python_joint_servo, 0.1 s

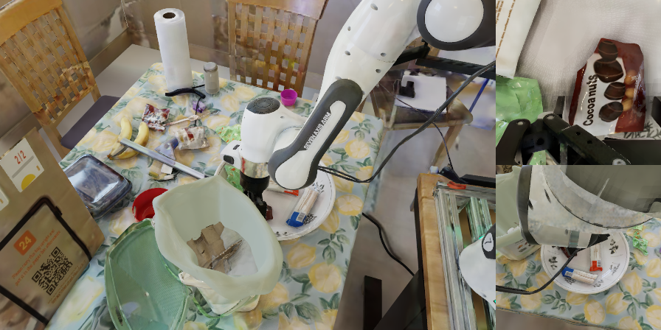R joints -39 45 22 -119 -22 161 -29, 552 -102 24, 4 14 -99, -45 89 11, 86. Camera 441 465 902, 13 -63 -76, -98 -21 0
arm.servo_j([-0.673, 0.792, 0.392, -2.075, -0.375, 2.804, -0.510])
arm.gripper.move(0.086)

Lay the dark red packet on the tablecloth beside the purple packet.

arm.servo_j([-0.662, 0.789, 0.380, -2.076, -0.381, 2.811, -0.502])
